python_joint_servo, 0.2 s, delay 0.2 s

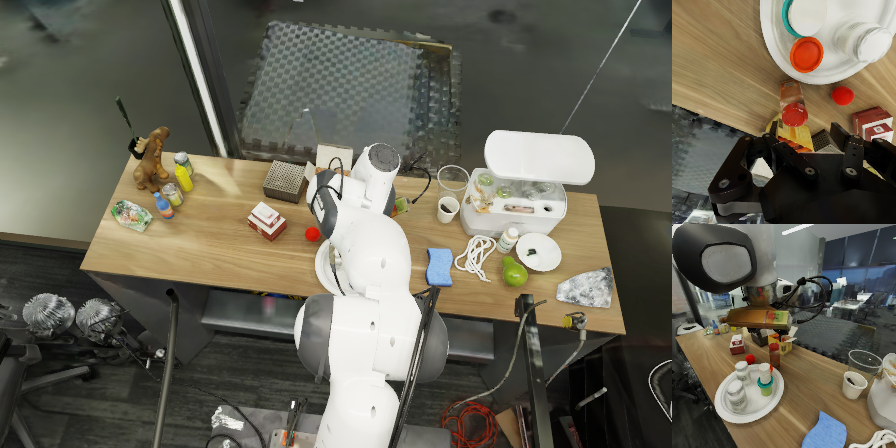R joints -11 28 14 -103 9 146 -41, 722 57 139, 27 21 -94, -57 82 2, 72. Camera 5 -3 1198, 52 7 -85, 14 -99 0
arm.servo_j([-0.188, 0.491, 0.248, -1.791, 0.162, 2.545, -0.713])
arm.gripper.move(0.072)

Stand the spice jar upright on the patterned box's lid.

arm.servo_j([-0.201, 0.498, 0.255, -1.829, 0.176, 2.622, -0.747])
